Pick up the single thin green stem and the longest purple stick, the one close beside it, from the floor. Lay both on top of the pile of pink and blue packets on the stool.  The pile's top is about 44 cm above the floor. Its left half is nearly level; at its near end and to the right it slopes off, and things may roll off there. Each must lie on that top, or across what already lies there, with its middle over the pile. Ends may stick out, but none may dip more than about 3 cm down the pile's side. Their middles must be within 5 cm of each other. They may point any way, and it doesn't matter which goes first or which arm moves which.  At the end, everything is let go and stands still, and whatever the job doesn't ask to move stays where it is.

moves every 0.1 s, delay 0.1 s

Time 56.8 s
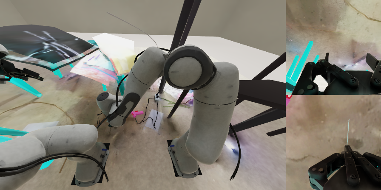C547 R446672325500600500478500402001e533529313 L332583357498589546400499497088e413519237

hold
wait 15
R501490500
R501480500
R501463500
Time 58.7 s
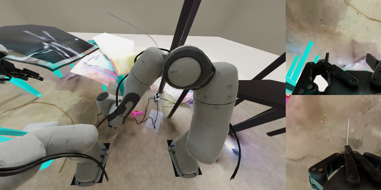C547 R446672325500600499478499402001e534529313 L332583357498589546400499497088e413519237

R502448501
R504432503499505502500
R507423504498509504499
R510417505497513506500
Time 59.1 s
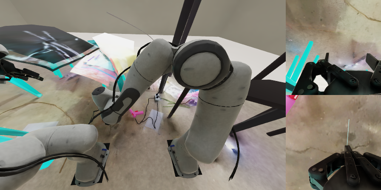C547 R444659324499600497476497403001e539524308 L332583357498589546400499497088e413519237

R513416506497515507499
R516417506497517507499
R518419506497518507499
R518421506497519507499
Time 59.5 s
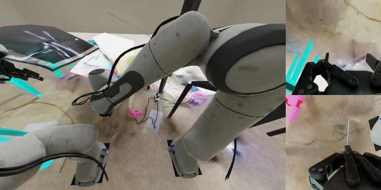C547 R443634325491599492462489408001e550516297 L332583357498589546400499497088e413519237

R518422507497520508499
R516422508496521508499
R515421509496522508499
R513420511495523509499
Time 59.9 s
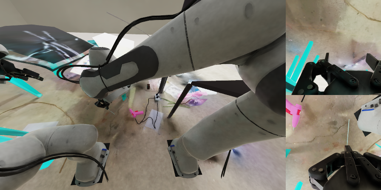C547 R445610324481598489447480418001e560511282 L332583357498589546400499497088e413519237

R511420511494525509499
R508421514494525509499
R505422518494526509499
R498425525493526509499
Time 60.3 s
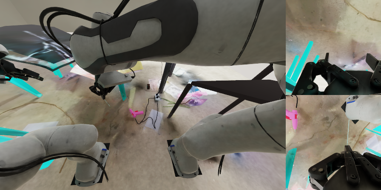C547 R446585326469594488433470432001e568511272 L332583357498589546400499497088e413519237

R492428532492526508499
R484436543492526508499
R476443551491525509499
R472459554491522508500
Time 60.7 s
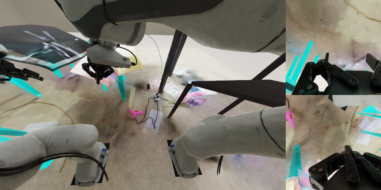C547 R443563333458590492423460451001e569511269 L332583357498589546400499497088e413519237

R469472554491519507499
R468481553491518506499
R473489544494514504499
R472493546495514504499
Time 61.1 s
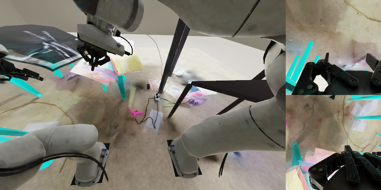C547 R437553344450587493419451467001e565511277 L332583357498589546400499497088e413519237

R471495548496514505499
R468496552496516505499
R474498545497513504499
R473500547497513504500
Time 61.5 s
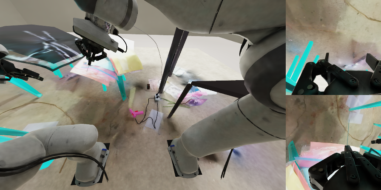C547 R429551354446584495418446478001e561511286 L332583357498589546400499497088e413519237

R471501549497513505499
R469501553497515505500
R474501545497512505499
R473502546497512505499
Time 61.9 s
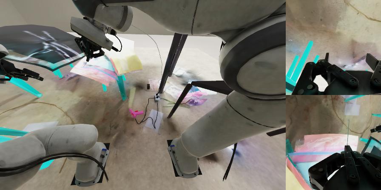C547 R423551364443582498419443488001e557513295 L332583357498589546400499497088e413519237

R471502548497512505499
R467502551497514505499
R471502543497511505499
R470503544497509504499
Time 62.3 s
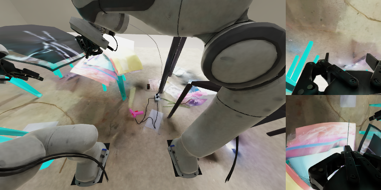C547 R416551374440580501420440497001e552517304 L332583357498589546400499497088e413519237

R469504547498508504499
R468504550498508503499
R472505544498507503499
R476512539498505502499
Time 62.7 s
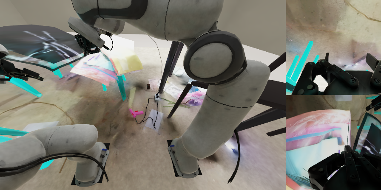C547 R409552383438578503422438502001e546522313 L332583357498589546400499497088e413519237

R482516533498504501500
R486517529499504500499
R489516525499504500499
R491514522500504500499
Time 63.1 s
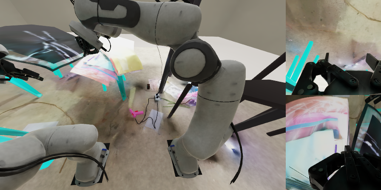C547 R404556390437578503423437503001e541528319 L332583357498589546400499497088e413519237

R493512520500504500499
R495511519500504500499
R496510519500504500499
R496510519500504500499
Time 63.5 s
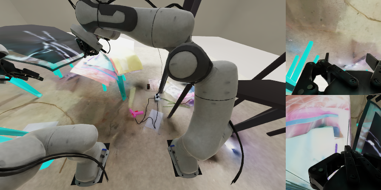C547 R402558392437577502423437504001e539530321 L332583357498589546400499497088e413519237

R496510520501504500499
R497509518501504500499
R498507516501503500499
R498505515501503500499
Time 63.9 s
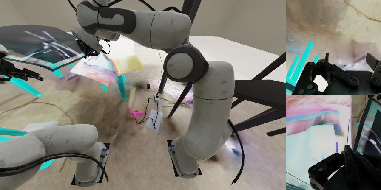C547 R401560393437578502423437504001e538532323 L332583357498589546400499497088e413519237

R499504514501503500499
R500504514501503499499
R500505513501503499499
R500505511500503499499
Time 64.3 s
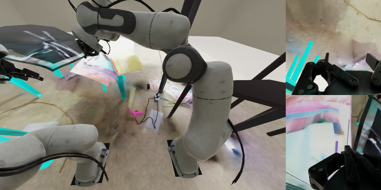C547 R400560395437577503423437504001e537533323 L332583357498589546400499497088e413519237

R500503507
R500501503
R500500501
hold
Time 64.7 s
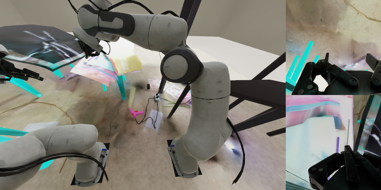C547 R400562397437578504422437505001e536534324 L332583357498589546400499497088e413519237

hold
hold
hold
hold
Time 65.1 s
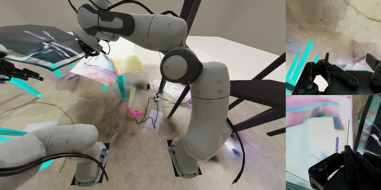C547 R400561397437578504422437506001e536534324 L332583357498589546400499497088e413519237

R501500499500500500514
R501499499500500500507
R501498499500500500512
R501497499
